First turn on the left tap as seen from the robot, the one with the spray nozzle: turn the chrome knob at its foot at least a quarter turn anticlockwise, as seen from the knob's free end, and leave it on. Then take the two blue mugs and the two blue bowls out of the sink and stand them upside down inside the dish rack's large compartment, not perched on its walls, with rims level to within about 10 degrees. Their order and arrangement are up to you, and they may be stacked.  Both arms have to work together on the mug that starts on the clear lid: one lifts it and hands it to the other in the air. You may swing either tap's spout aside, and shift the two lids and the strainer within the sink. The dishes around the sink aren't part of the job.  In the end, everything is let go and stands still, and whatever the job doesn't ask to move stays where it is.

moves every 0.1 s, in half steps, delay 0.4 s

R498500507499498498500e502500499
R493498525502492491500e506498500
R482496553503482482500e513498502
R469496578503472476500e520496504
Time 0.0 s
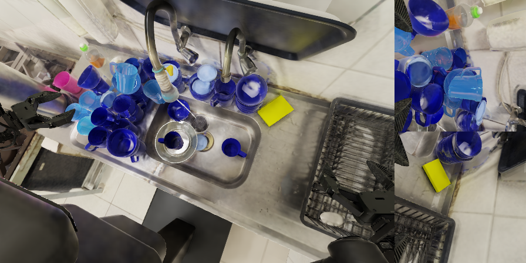C572 R573637268497557582600503502095e506628182 L363637324557556560573499431095e340606202

R452492600506464471500e527494507
R432484616511460467500e529492506
R409482623517456466500e531492506
R384480622522452468500e533490505
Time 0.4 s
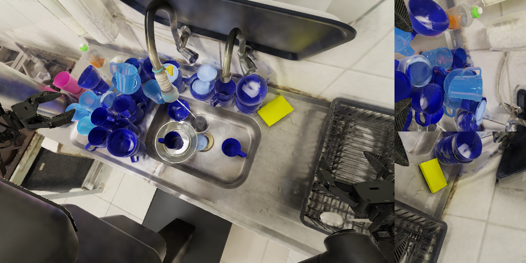C572 R572636274496556583600496508095e506628182 L363637324557556560573499431095e340606202

R361478614527452471500e533490505
R343476596531452476500e532488503
R328478574531452485500e532488503
R329480550531456491500e530488504
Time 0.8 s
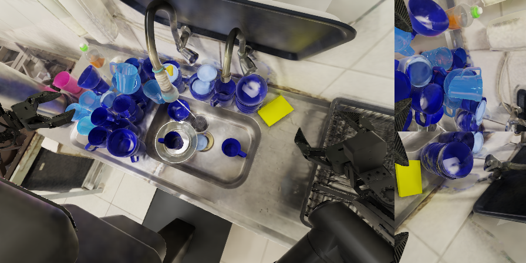C572 R556632299483549585588468536095e513626183 L363637324557556560573499431095e340606202

R335480526529460498500e528488502
R349484505526464503500e525488501
R371486492523468506500e523490500
R397490484516476506500e519492501
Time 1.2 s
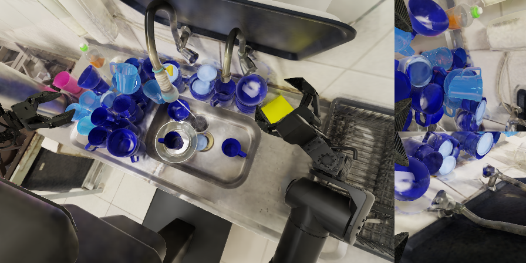C572 R524626318461532586567446551095e518624183 L363637324557556560573499431095e340606202

R427490484512484505500e513494500
R457494488507490504500e508496500
R484502494502494501500e504498501
hold
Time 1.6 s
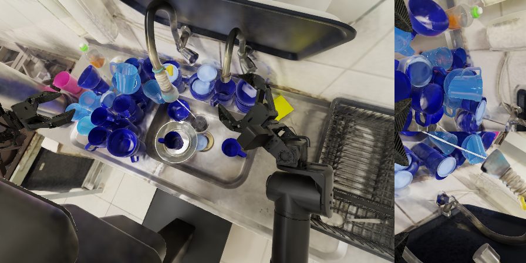C572 R495621319440515579556437554095e523622183 L363637324557556560573499431095e340606202

hold
hold
hold
R496504516502502499500e496504514
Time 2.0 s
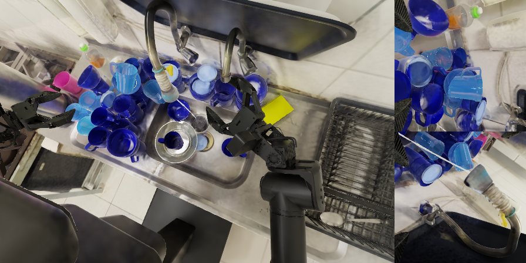C572 R487620317435510575554436555095e524621183 L363637324557556560573499431095e340606202

R490512557507504494500e490512551
R473516606513504488500e481518599
R447510637520500484500e478512636
R422500640521494479500e477500647
R414492617518490478500e478488632
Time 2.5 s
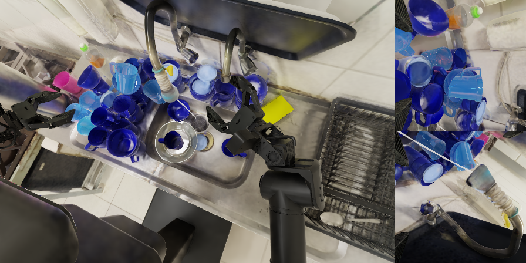C572 R487621320436511576553435554095e524622187 L363637324557556560573499431095e340606202

R435482577514492485500e485486590
R470486534507496494500e493492542
R495494510
hold
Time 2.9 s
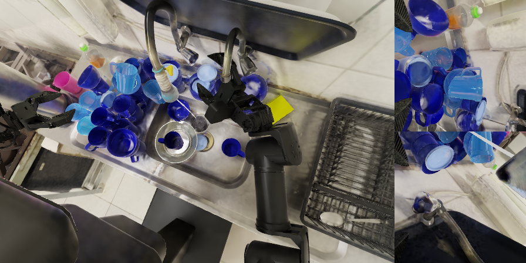C572 R476626344437511577543422546095e520624208 L363637324557556560573499431095e340606202

hold
hold
hold
R498498501500500500460
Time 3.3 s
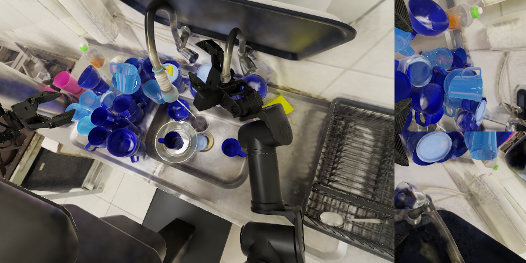C572 R470624351435510575538418544095e518622218 L363637324557556560573499431095e340606202

R498498501500500500460
R500498500500500500460
R500500500500500500460
R500500500500500500476
R501500502500500500485
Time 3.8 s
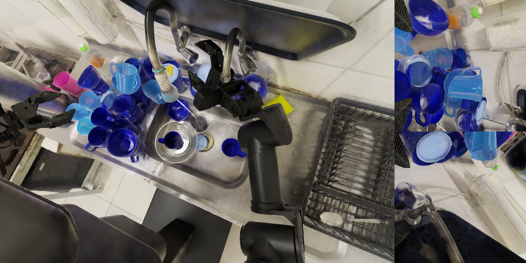C572 R470624351435510575538418544091e518622218 L363637324557556560573499431095e340606202

R505492503501502502494
R505492503501502502494
R503492503501502502494
R503492503521498479504
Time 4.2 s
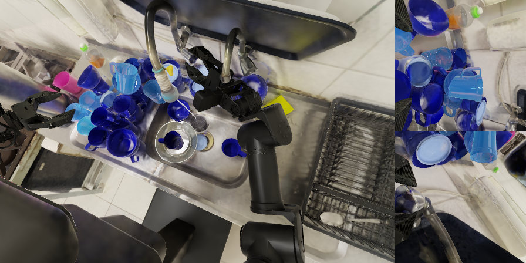C572 R469625350435511575537418545041e518622218 L363637324557556560573499431095e340606202

R505492503541494457500
R505492503558490435500
R503492503567490424500
R502492501570488419500
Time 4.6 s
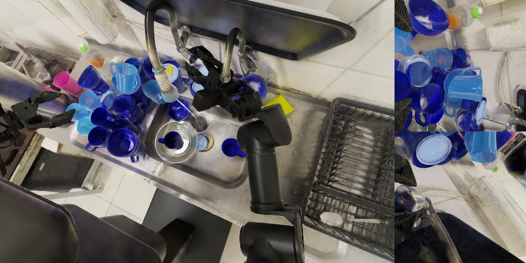C572 R469625350435511575535416542041e519622218 L363637324557556560573499431095e340606202

R502490501570488419500
R502490499570488419500
R500490500570488419500
R499490498562490427500
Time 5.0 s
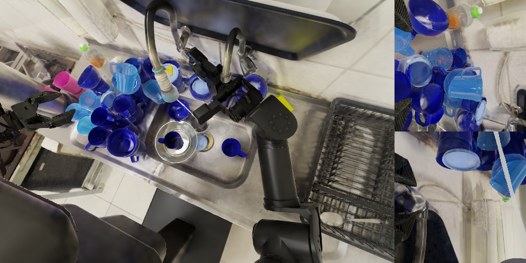C572 R470625351435510576495401509041e525618220 L363637324557556560573499431095e340606202

R498492499555490438500
R497492497539492457500
R497492497527494471500
R497492497514496485540
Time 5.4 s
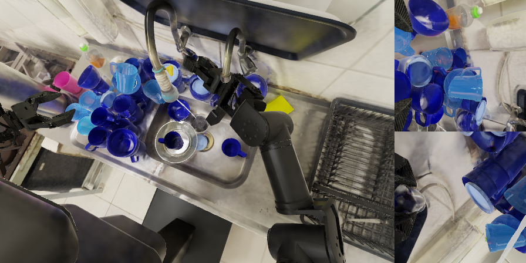C572 R470625351436511576437436456041e533613219 L363637324557556560573499431095e340606202

R497492497505498496540
R499498498500500500540
R501504498500500500528
R502506499500500500517
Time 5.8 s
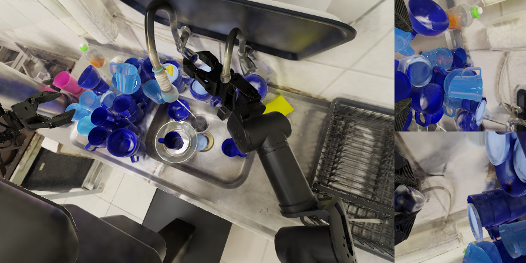C572 R470624351436510576425470441044e536611219 L363637324557556560573499431095e340606202

R502508499498500499509
R500506500
R500502500
hold
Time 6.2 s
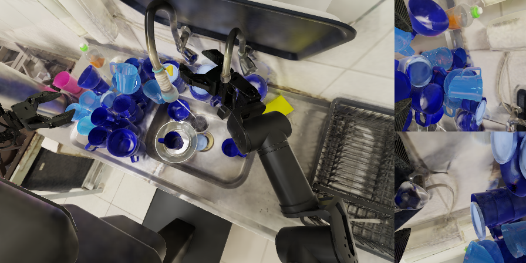C572 R470623351435509575426471439089e536611219 L363637324557556560573499431095e340606202

hold
hold
hold
hold
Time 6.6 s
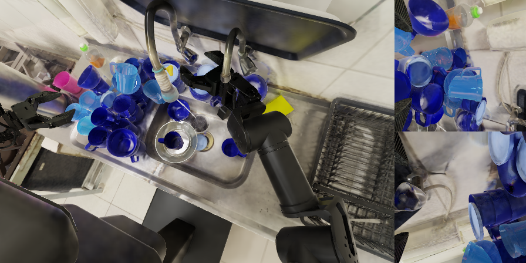C572 R470624351435510575426471440095e536611218 L363637324557556560573499431095e340606202

hold
R492512481495496506500e499504490
R474544433482486516500e499514463
R449578369463474530500e498524430
R432584312450464544500e496526401
R423562275447460553500e495522385
R430526262448460557500e494512381
R443490279456462555500e495502391
R463472325466470546500e495494414
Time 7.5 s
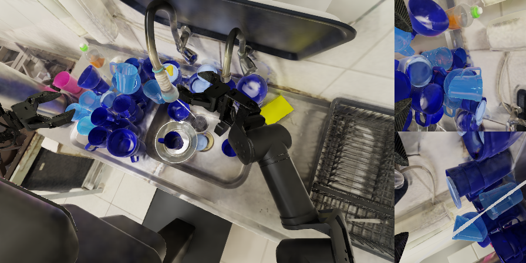C572 R461632332423511563441449437095e536613210 L363637324557556560573499431095e340606202

R481476393477482530500e496494445
R496492457491494511500e498496473
R502498491
hold
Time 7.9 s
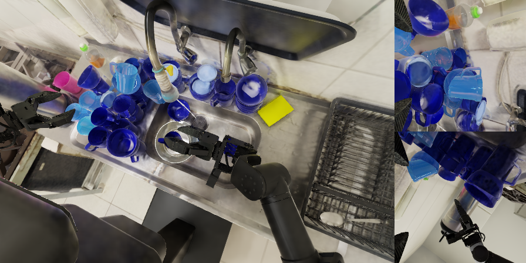C572 R449635292408496538482417447095e535615191 L363637324557556560573499431095e340606202

hold
hold
hold
R521498502498504501500e506494492
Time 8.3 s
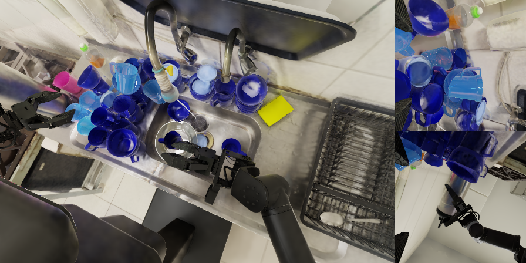C572 R446632278406487532497411455095e535615184 L363637324557556560573499431095e340606202

R576492503495508504500e525476478
R644478501492514507500e547450463
R698458500492520507500e563424452
R717428494495520506500e569404452
R705400489499516504500e566394462
R674384488505512503500e557396473
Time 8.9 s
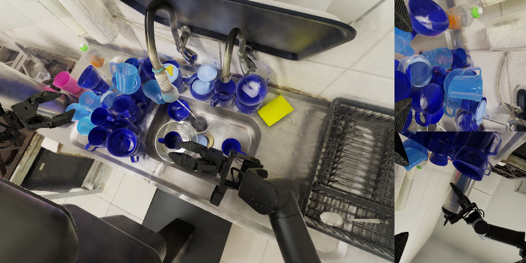C572 R452630278407485534498410456095e537613182 L363637324557556560573499431095e340606202

R626392490507508502500e543412483
R573430493504504501500e524442491
R528474496e510476497
R506498498
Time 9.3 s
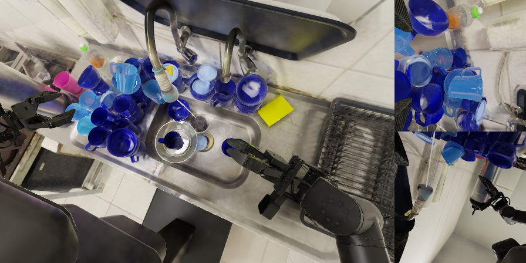C572 R496611277414479546500410457095e550594173 L363637324557556560573499431095e340606202

hold
hold
hold
L515496510501502498500e498504507
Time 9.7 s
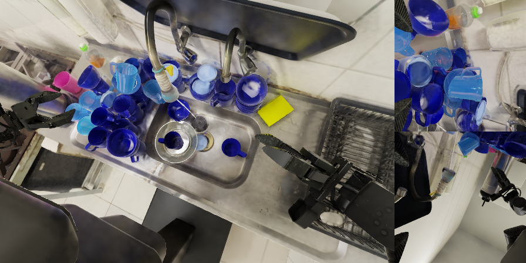C572 R509598276415477548499411455095e556583172 L363637324557556560573499431095e340606203

L558482533505506490500e490512530
L614462560509512483500e481522562
L667444572512520478500e475526591
L702430563512526478500e473526614
L718430538507530481500e474516631
L716438505501532489500e474504639
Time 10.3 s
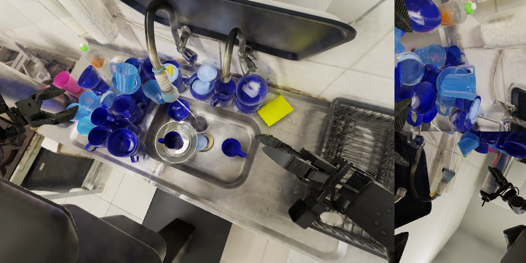C572 R509598276415477548499411455095e556583171 L370635328561552560571497430095e339607207

L695458474498534501500e478488638
L661478452499532511500e481476627
L622500441499528517500e484466609
L584514440497522520500e487462589
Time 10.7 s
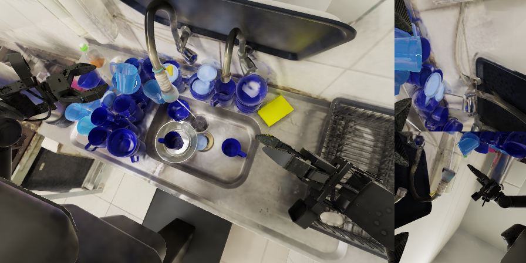C572 R510598276415477548499411455095e556583171 L409623339577540551558491419095e334611229

L548518450499516519500e490466565
L523512470500510515500e495478539
L509504487500504506500e499492517
L504500499
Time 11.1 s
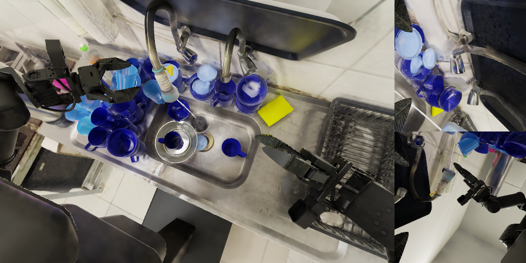C572 R509598276415477548499411455095e556583171 L437620331582545536543492410095e330607251

hold
hold
hold
hold
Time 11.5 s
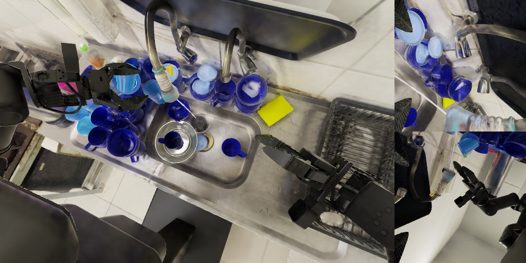C572 R509598276415477548499411455095e556583171 L443623324580553529538495407095e329602260

L502502501e500500500
L509510502496498499500e505504503
L517522501489494497500e511510507
L527534498484490496500e518514511
L534546496480490496500e523518516
L541558490475490499500e530520523
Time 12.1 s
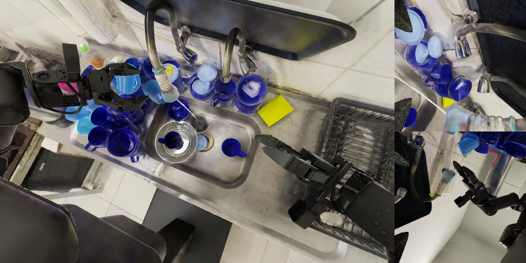C572 R509598276415477548499411455095e556583171 L444623324580553529538494408095e329603260

L545572484471488502500e536520529
L546580474471488507500e539520532
L544592464468490512500e542518536
L541598455468492518500e545516541
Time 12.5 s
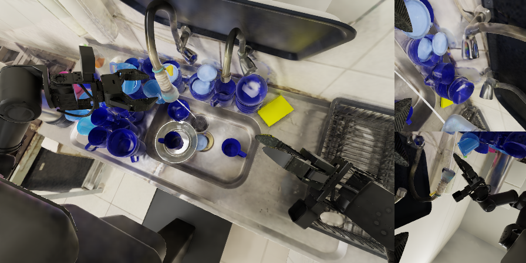C572 R509598276415477548499411455095e556583171 L449631324578555529544483412095e333605263

L530604447470492526500e548514542
L517606439474496531500e550510542
L502606435475500536500e547506540
L486602437478500540500e547502540
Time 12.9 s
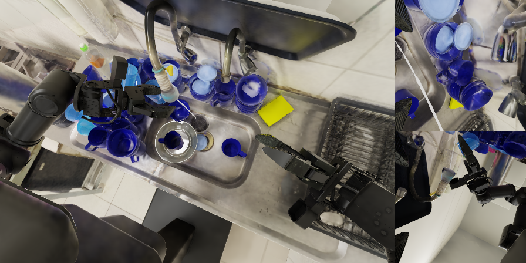C572 R509598276415477548499411455095e556583171 L457649319571566523554469422095e340609270

L470594442483502542500e545498539
L458584448488504543500e542496536
L448572459492506544500e539494534
L443560471495506541500e536492531
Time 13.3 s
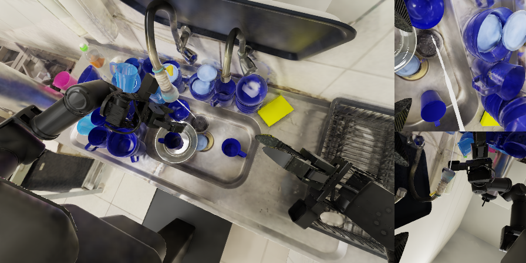C572 R509598276415477548499411455095e556583171 L458670307552585511565469430095e349611278

L446546480498506536500e529492527
L450532488498504530500e523492520
L464520492498504521500e517494516
L478512496500502513500e511496509
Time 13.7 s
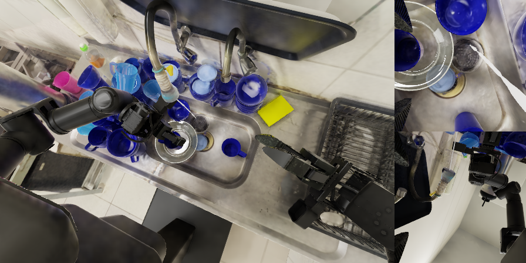C572 R509598276415477548499411455095e556583171 L448687298523597503571486431095e357610285

L493504498e506500505
hold
hold
L503500497
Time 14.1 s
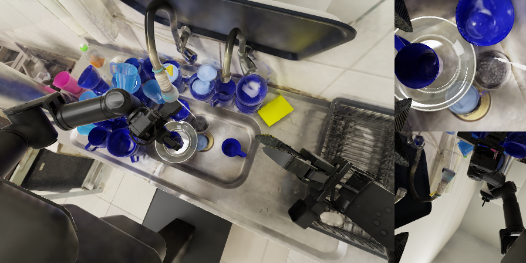C572 R509598276415477548499411455095e556583171 L438693295504600502570499429095e361608288

L503500497
hold
hold
hold
L501510498
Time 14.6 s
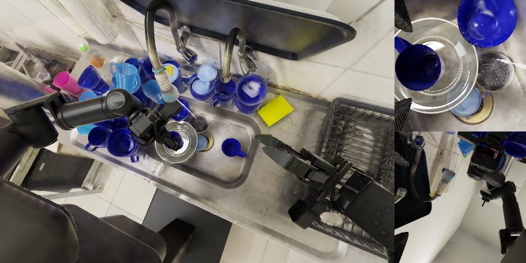C572 R509598276415477548499411455095e556583171 L437693295502600502570500429095e361608289

L501520498
L501526496500502500500
L500526494
L500526494
L499526496498502501500e511498507
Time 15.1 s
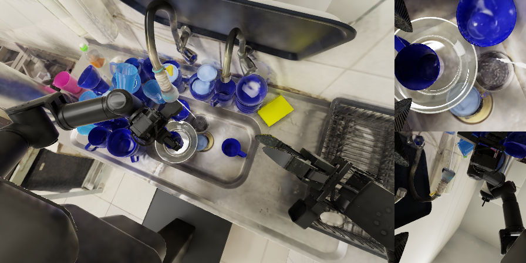C572 R509598276415477548499411455095e556583171 L438694295503600503570500429095e362609288

L499526496e511496507
L499524504
L501520502
L500516500
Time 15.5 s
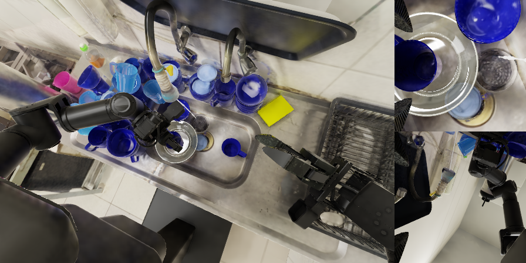C572 R509598276415477548499411455095e556583171 L438699295503600503570500428095e363610288

L499510498500500500483
L499504496500500500483
L501502498500500500485
L501502498500500500493
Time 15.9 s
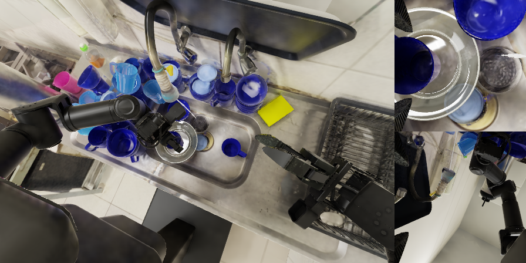C572 R509598276415477548499411455095e556583171 L438704295502600502569500428095e364610288

hold
hold
hold
L500488500500500500486
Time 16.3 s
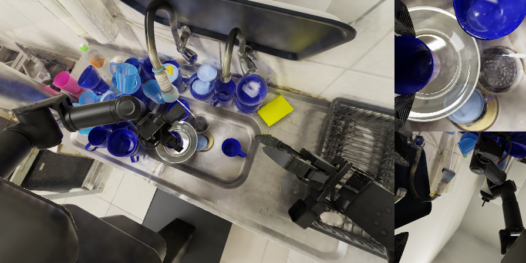C572 R509598276415477548499411455095e556583171 L438704295502600502569500428081e365610288

L500474500500500500486
L501446502500500500487
L500426506
L520422503497496484490
L536426496493490469490
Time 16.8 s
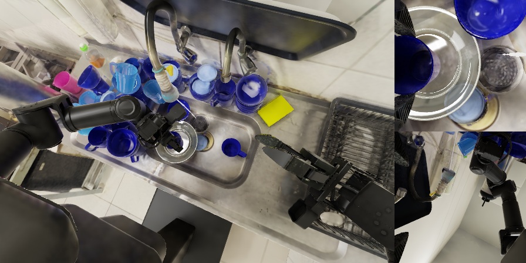C572 R509598276415477548499411455095e556583171 L438704295502600502569500428081e365610288

L539426491490486465490
L538428487490486465490
L540428486490488465490
L540428486490488465490e450474488
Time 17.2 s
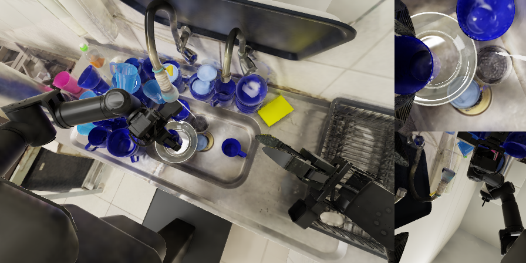C572 R509598276415477548499411455095e556583171 L440692294506600500570496428081e361607290

L542426486490488465490
L538426487492488467490
L541426484490488465490
L541428484490488465490
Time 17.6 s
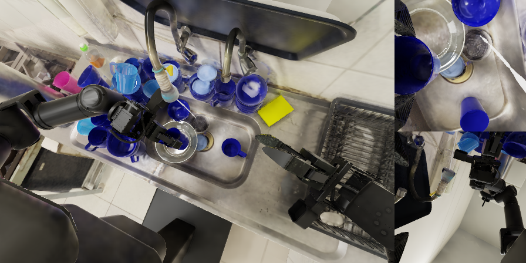C572 R509598276415477548499411455095e556583171 L450676290534594494572470438081e349603287

L542428486490486467490
L541428484490488467490
L542426481490488465490
L543428483490488465490
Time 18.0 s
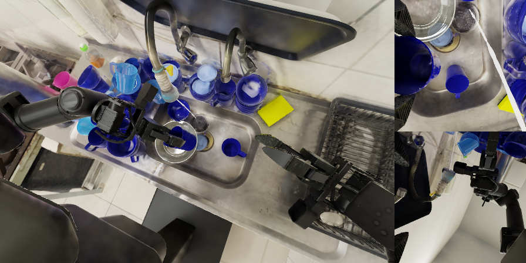C572 R509598276415477548499411455095e556583171 L459661287557582491567447447081e341599283

L544428479490488465490
L544428481490488467490
L546426478490488465490
L548422480489488464490
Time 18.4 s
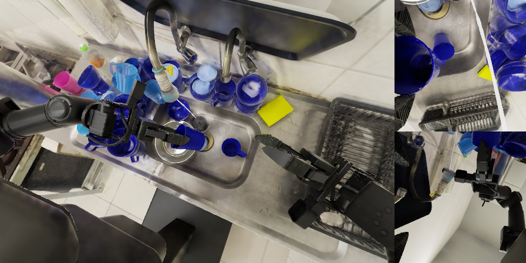C572 R509598276415477548499411455095e556583171 L469646284576564492556428458081e336598279

L549424475488488466490
L550424477488488466490
L551422475487490464490
L551424476487490464490
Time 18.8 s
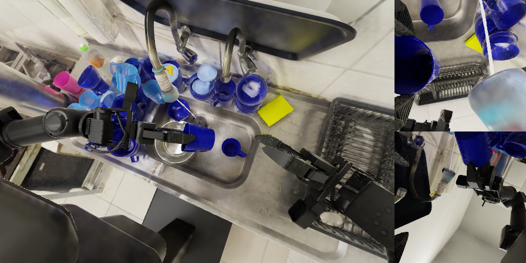C572 R509598276415477548499411455095e556583171 L478631281590543497539414468081e335601274

L553422476489488464490
L553420476487488464490
L543436477490492472490
L533454484492494479490
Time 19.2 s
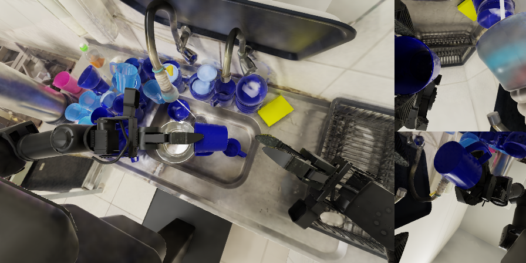C572 R509598276415477548499411455095e556583171 L487617278597522502522405476081e338608268

L517478493495496489490
L505492496
hold
hold
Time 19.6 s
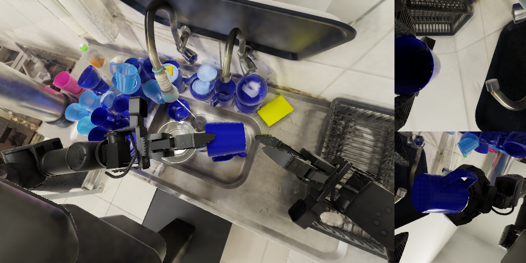C572 R509598276415477548499411455095e556583171 L497602274600499509501401484081e348619259

hold
R492492500 L507492502
R484482503502502501500 L516486504
R481480499 L520482503
R480484497 L519482501
R485488498 L515486500
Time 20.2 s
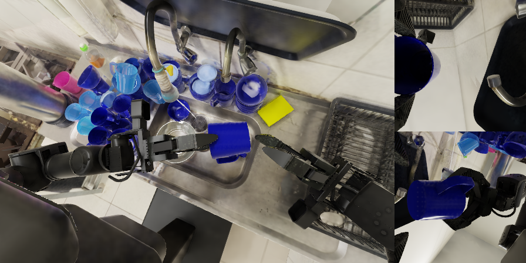C572 R509598276415477548499411455095e555583171 L499600273599495511496401486081e351622257

R489488499 L513488500
R494492500500500500464 L508494500
R498496499500500500464 L503498497
R500498500500500500469
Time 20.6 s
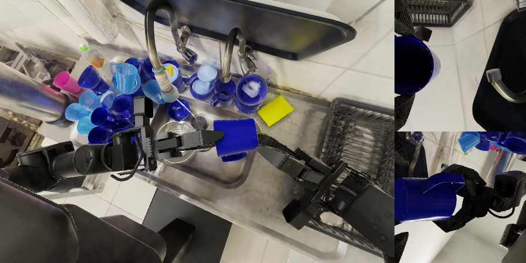C572 R506595276416476548499411454095e555583170 L503597274599495511496401486081e355624257

R500498500502500499483
R498500501502500499490
R498500501500500500490
R498500501500500500490
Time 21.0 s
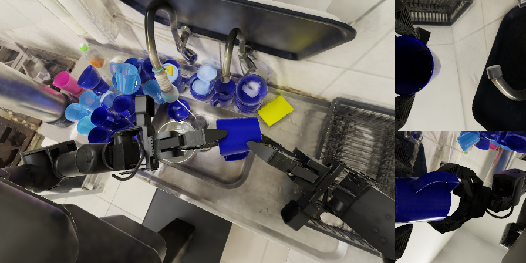C572 R505594276416476548500411454073e555583169 L504595274599494511496401486081e357624258

L499500498500502500515
L499500498500502500515
L500500500501500502513
L499500502501498502507
hold
